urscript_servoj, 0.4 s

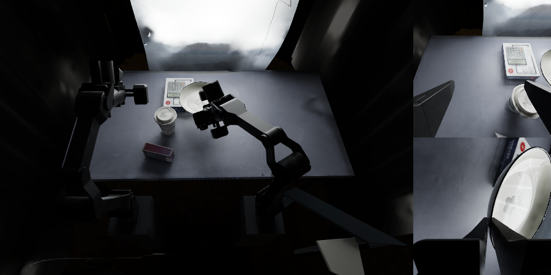R joints 31 93 66 -28 5 -83, 366 -45 131, 53 23 -81, 75 31 58, 3. L joints -1 71 73 -45 -1 -1, 353 250 274, 73 1 -68, 2 -100 0, 85. Camera -182 -18 906, 49 -2 -87, -1 -100 2
servoj([0.5452, 1.6300, 1.1580, -0.4854, 0.0792, -1.4413]) # right
rq_move(247) # right
servoj([-0.0099, 1.2393, 1.2772, -0.7855, -0.0222, -0.0185]) # left
rq_move(3) # left

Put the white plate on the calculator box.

servoj([0.5376, 1.9949, 1.4825, -0.4106, -0.0036, -1.5609]) # right
rq_move(255) # right
